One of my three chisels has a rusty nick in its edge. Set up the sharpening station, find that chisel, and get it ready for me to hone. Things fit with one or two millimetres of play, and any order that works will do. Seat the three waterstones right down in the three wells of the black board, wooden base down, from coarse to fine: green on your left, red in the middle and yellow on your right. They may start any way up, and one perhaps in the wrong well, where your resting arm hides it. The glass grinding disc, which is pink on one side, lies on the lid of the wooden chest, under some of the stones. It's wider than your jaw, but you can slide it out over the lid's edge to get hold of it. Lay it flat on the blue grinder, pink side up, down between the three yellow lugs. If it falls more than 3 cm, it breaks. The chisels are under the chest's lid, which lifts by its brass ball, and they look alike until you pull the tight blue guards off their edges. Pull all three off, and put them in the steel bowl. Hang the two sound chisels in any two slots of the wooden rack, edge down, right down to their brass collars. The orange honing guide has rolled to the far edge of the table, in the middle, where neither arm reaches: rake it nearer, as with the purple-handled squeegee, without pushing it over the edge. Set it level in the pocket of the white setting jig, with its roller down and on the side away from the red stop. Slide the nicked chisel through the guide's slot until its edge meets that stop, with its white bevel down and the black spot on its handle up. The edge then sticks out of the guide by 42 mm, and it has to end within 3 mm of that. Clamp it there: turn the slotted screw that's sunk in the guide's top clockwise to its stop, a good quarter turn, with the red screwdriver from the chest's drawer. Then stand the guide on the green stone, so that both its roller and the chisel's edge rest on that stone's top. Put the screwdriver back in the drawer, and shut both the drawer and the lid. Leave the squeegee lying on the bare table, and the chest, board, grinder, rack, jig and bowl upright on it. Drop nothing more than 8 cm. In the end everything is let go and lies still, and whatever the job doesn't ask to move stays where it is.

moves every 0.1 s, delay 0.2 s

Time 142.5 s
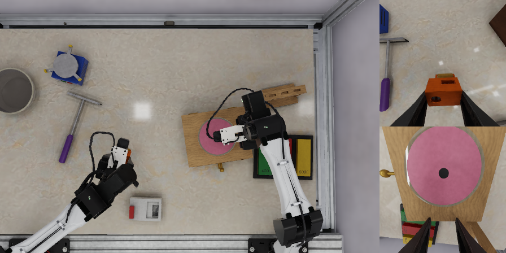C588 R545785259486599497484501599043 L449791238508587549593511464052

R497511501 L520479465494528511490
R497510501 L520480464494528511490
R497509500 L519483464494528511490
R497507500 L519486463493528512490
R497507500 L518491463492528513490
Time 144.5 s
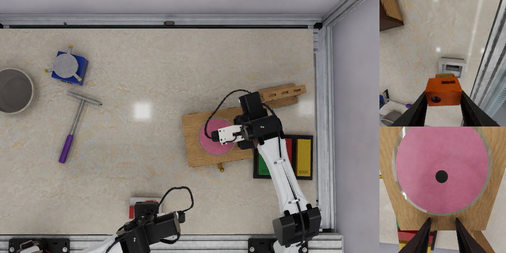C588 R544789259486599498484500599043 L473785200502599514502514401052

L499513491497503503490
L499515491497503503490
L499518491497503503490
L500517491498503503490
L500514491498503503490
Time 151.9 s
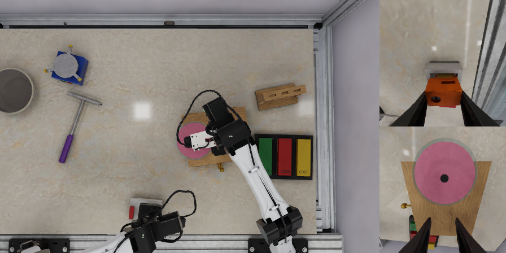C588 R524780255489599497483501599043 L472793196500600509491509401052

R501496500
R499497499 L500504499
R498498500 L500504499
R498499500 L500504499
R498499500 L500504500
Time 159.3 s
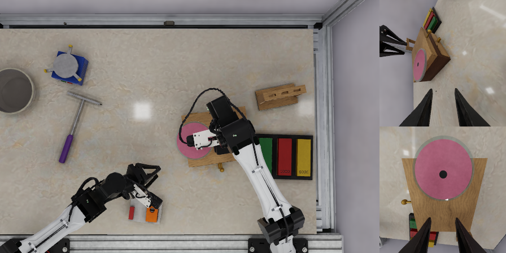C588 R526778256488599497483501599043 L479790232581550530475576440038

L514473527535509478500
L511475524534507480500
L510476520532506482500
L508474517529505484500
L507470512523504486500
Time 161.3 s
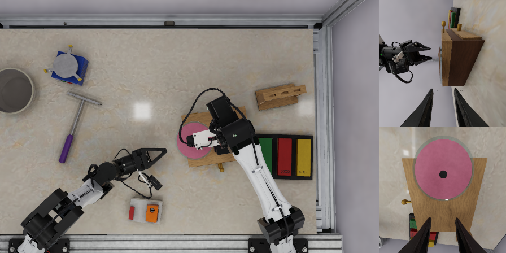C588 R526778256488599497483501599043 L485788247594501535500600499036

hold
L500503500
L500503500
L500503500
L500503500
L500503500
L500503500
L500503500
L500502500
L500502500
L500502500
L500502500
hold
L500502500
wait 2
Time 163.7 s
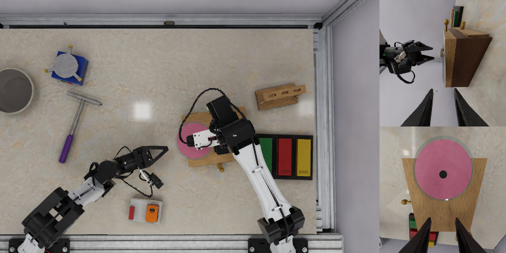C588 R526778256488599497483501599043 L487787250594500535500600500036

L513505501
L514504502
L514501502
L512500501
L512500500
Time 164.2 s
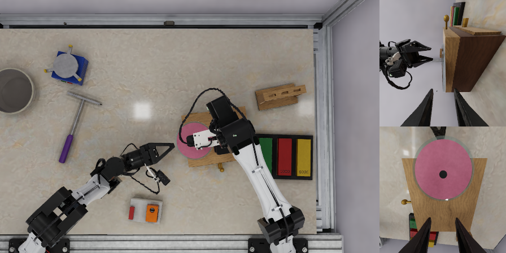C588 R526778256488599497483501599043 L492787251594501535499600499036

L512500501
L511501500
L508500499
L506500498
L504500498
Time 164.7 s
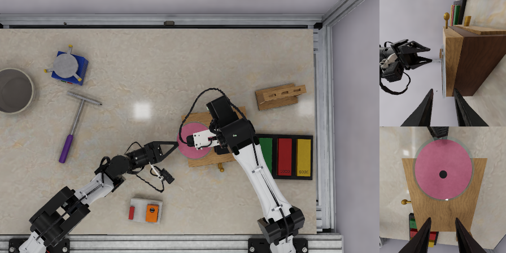C588 R526778256488599497483501599043 L495788252594501535499600499036

L504499498
L504499498
L504499498
L503499498
hold
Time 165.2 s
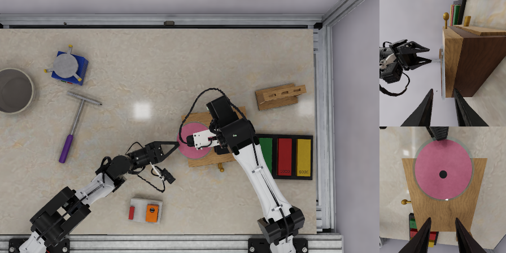C588 R526778256488599497483501599043 L496788252593501536499600499036

hold
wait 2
L502499499
L505499498
L506500498
L505500498
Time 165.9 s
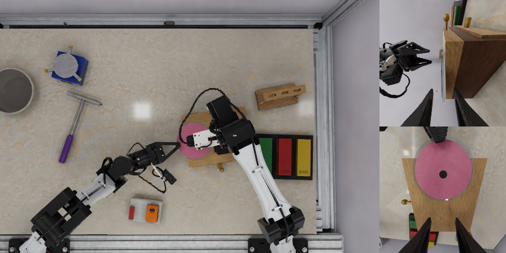C588 R526778256488599497483501599043 L496787252593501536499600499036

L503502499
hold
hold
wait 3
L500500500500500500463
L500500500500500500463
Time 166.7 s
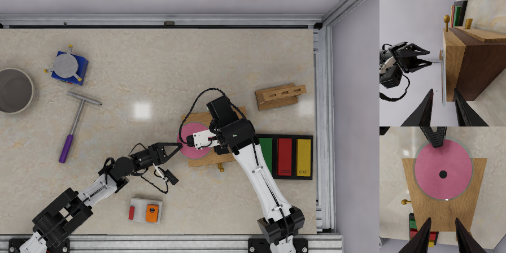C588 R526778256488599497483501599043 L498787251593501536499600499036

L500500500500500500480
L500500500500500500494
L500500500500500500494
L500500500500500500494
R501499495503506499500 L494486499
R502497491505511498500 L489472499
R503497489506514498500 L486465499500499500494
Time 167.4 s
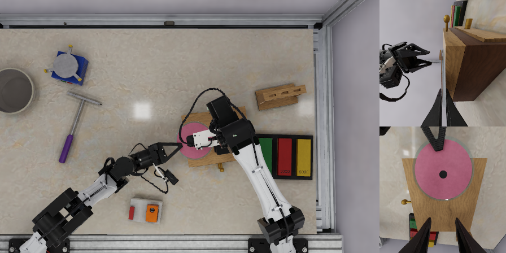C588 R526778256488599498483500599043 L498788251593501536499600499006

R501495489508517498500 L473461505501496500494
R498498490509520498500 L464458511503493498494
R499502491507518498500 L464459515504492496494
R499503493507519498500 L459460521506489495494
R500503494508519499500 L457460523507488495494
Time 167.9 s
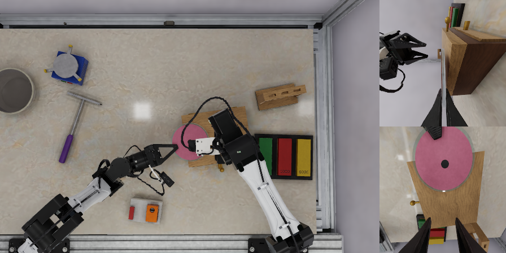C588 R527775249489599507500493600043 L491785251592509539493600494006

R501504494508519498500 L458462520507489495494
R500504492508519499494 L455461523508488495494
R499502494509520500495 L454460525509487494494
R500504494509519501500 L455461523509487495494
R501505494509520502500 L454462523509487495494
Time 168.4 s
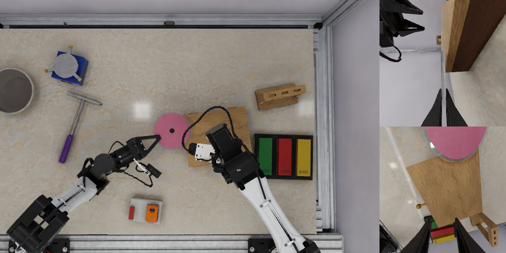C588 R527774245492598517519485597038 L477784259585511551492599492006

R501505495509520502500 L453460523510487495494
R500505496509520502500 L455460521510488495494
R499506496509520503500 L453460522510488495494
R500507495510520504500 L453461522510487495494
R501508496509519504500 L455462520510488496494
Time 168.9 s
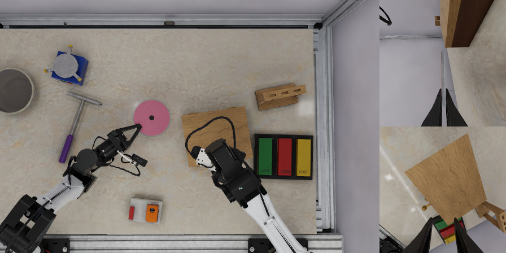C588 R528774241493596527538477590038 L462782268576512563491599492006

R500506496510519505500 L454462520510487496494
R499506498510520506500 L453462520510488497494
R499507497509519506500 L455463519510488497494
R500507497509519507500 L453464520509488497494
R500507497510519508500 L453465520509487498494
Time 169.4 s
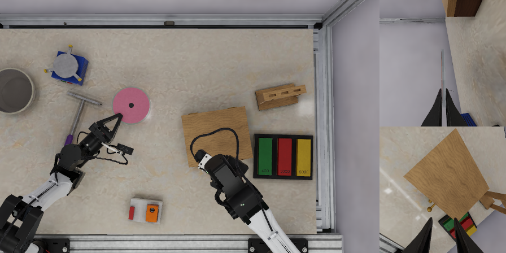C588 R529775236493593536556473578038 L447780276566512574491599492006

R500508497510518508500 L455466518509488498494
R499507497510519508495 L453466518509488498494
R499507498510519509495 L453465519509487498494
R499507499510519509500 L455464518509488498494
R500508498510519509500 L454463520510487499494
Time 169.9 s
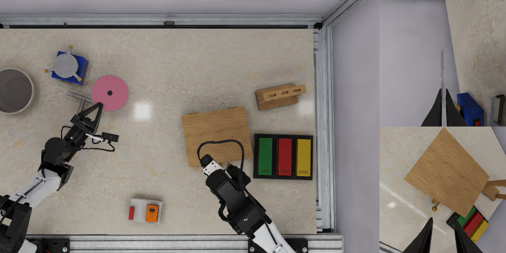C588 R529776232492589546572474565034 L431780284554513583490599491006

R500507499510519510500 L453460521511488499494
R500508499509518510500 L456457521511488499494
R500509498509519511500 L455454524512488499494
R500509498510519511500 L455454525513487499494
R500509499509518511500 L458454523513488499494
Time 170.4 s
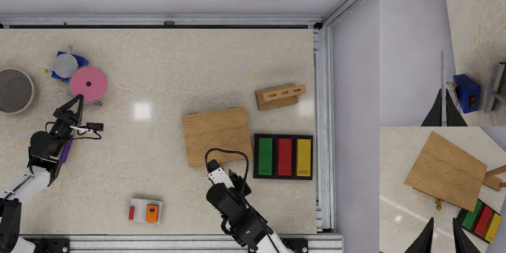C588 R530778228490584554584478549034 L416781291540517590489599487006

R500509499509517511500 L461458522512489499494
R501508501509517511500 L466464520511491500494
R500508501508515510500 L471468517510492500494
R500507501507513508500 L475472515509493500494
R500505503506511506500 L480476511508495500494
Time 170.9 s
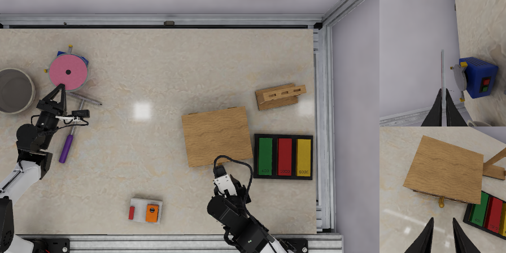C588 R531781225489579561593487534034 L403776298529513595489599490006

R500506503506511506500 L486482510508496499494
R501507502506510505500 L489483510508497499494
R502508501506510505500 L492484510508498499494
R502508501506510505500 L492481510509498499494
R501507501506510506500 L493478510510499499494
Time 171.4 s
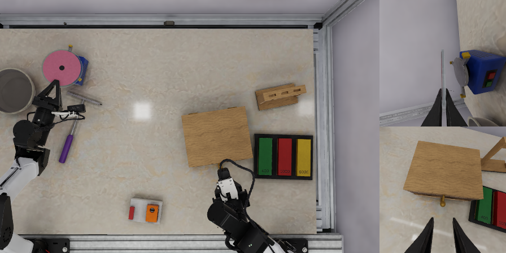C588 R531782224488576564596493526034 L400779301525515596489599487006

R501507501506510506500 L492477511511498499494
R501505502506508504500 L492475509511498499494
R501504504505507502500 L492472507512498499494
R501503505504506501500 L492467506512499498494
R502503505504505500500 L493465506513499498494
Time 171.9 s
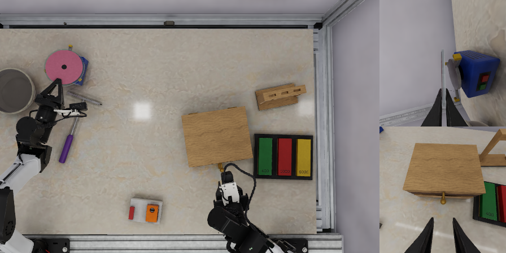C588 R531784222488573567598499519034 L400783302525518595488598485006

R502504504503504499500 L493465506513499498494
R502504504503503499500 L493465506513499498494
R502505503502503498500 L493467505512499498494
R501504502 L495472504510499499494
R500504501 L498478502508500499494
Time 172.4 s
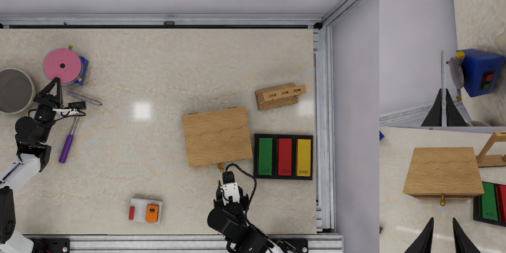C588 R531783223489571570599499516034 L399780303524513596489599489006

L501483500506500499494
L502488500504501499494
L501492499
L502495499
L502497499
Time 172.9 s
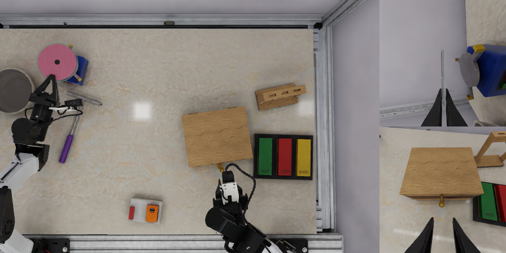C588 R531784224491570570599498515034 L398775304523507597490599496006

L501497499
L501497499
L502497499
L501498499
hold
L501503499
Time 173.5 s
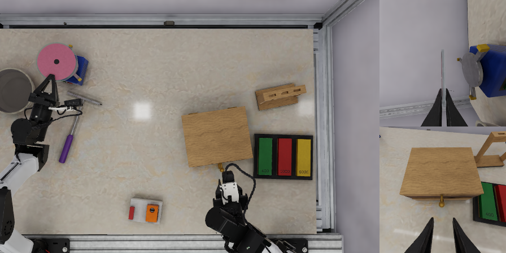C588 R531784224491570570599498515034 L398774304523505597490599497006

L500504500
L500504500
L500505500
L500504500
L500504500
L500504500
L500504500
L500503500
L500503500
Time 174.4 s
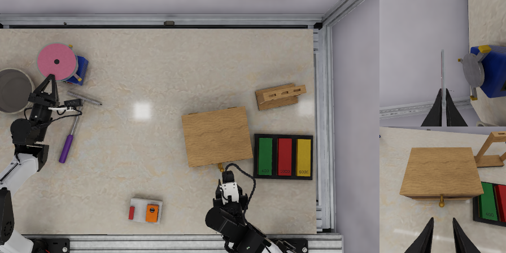C588 R531784224491570570599498515034 L398774304524506597490599496006

L500502500
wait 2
R499506506 L499514500
R497512511 L498523500
R497513512 L498526501
R496512515 L498532500
R496508516502500503500 L498531500
R495507517503500504500 L498524499
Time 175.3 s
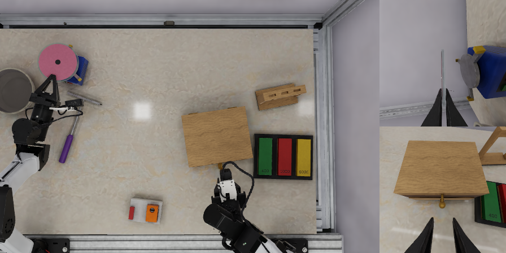C588 R531789225493573568599495516034 L398778304524507597490599495006

R495507516502500504500 L498520499
R496505514502500503500 L498517498
R495503514502500503500 L498515498
R496501512503500503500 L498514498
R497501511503500503500 L498516498
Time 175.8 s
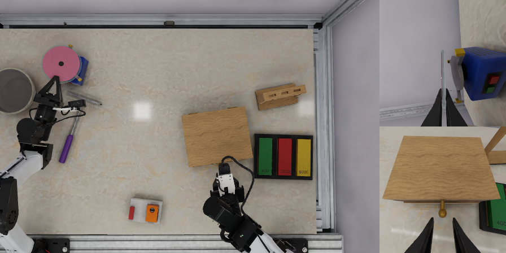C588 R530793228492573568599496516034 L398783304524507597490599495006

R498501511503500503500 L498518498
R499501510502500503500 L498519498
R499500509502500503500 L498517498
R499499507502500502500 L498513498
R500498506 L498510498
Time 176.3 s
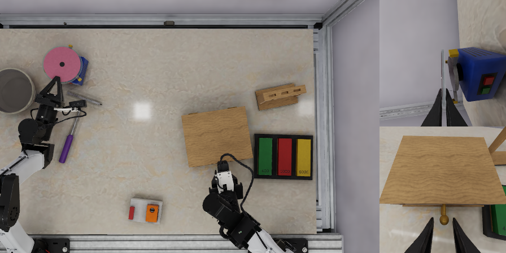C588 R529794230491572569599496516034 L398786304524507597490599495006

R500498505 L498510498
R500498505 L498510498
R500498505 L498508498
R501499503 L499504498
L500502498
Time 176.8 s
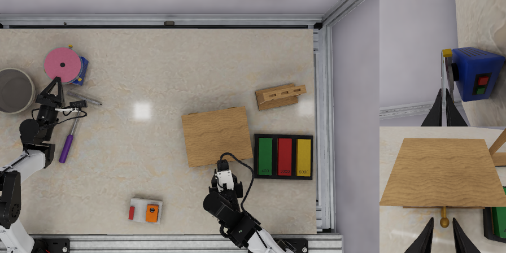C588 R529794231491571570599497516034 L398788304524506597490599496006

L501502498
L501503498
L501503499
hold
hold
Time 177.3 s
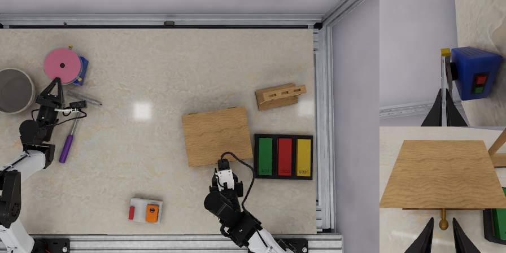C588 R529794232490571570599498516034 L398788304524506597490599497006

hold
R500500500500500501466
R500500500500500501466
R500500500500500500481
R499500500500500501486
R499499500500500501486
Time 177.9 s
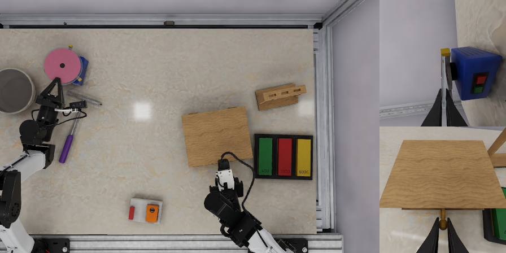C588 R529794232491571570599497516014 L398788304524506597490599497006

R499500500500500501486
R499491501 L503508499497500501494
R499483502501500501490 L506515497494500501494
R499468506503500501490 L507519496493501501494
R498454509504500501490 L508523496491501501494
R498454510505501501490 L508524496491501501494
R498451515506501501490 L510523496491501501494
R497450519507501502490 L511523496491502501494
R496445523508501502490 L512523496491502502494
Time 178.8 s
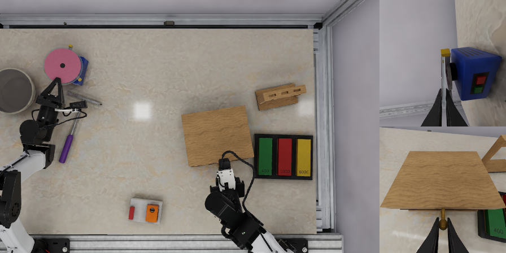C588 R529785233490570571599498516015 L398788304524506597491600496006

R495439531510501502490 L511523496491502502494
R494438537511501502490 L512523497491502502494
R493440540512501502490 L513523497491502502494
R492447544511501502490 L514523497492502502494
R492456544510500502490 L514523497492503502494
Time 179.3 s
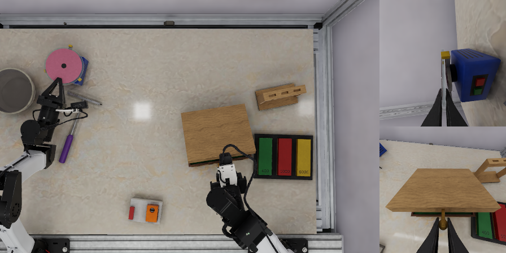C588 R528769240490567574599498516015 L399788304524506597491600496006

R492462543508500502490 L515523497492503502494
R492468545506500501490 L515523497492503501494
R491472547505500501490 L515523497492503501494
R491475548505500501490 L514524497492503500494
R491481547503500501490 L514524497492504499494
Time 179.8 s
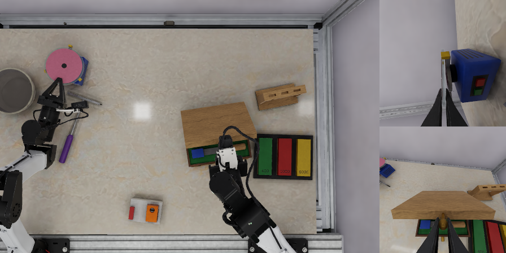C588 R525755256489560580599498516015 L399788304523506597491600496006

R491486547 L514524497493504499494
R491488548 L513524497493504499494
R491494548501500501490 L511523497493503498494
R491498546 L508522497493503498494
R491501545 L505522497493502498494
